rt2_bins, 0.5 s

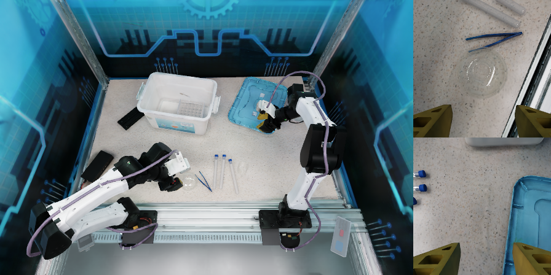R 383 -226 132, 15 68 -72, 98 -20 1, 40. L 135 119 130, 19 -46 -87, -91 -41 2, 49. Camera -165 2 959, 50 0 -87, 0 -100 0

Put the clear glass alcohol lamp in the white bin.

0 128 128 128 128 128 128 144 128 128 128 128 127 127 122
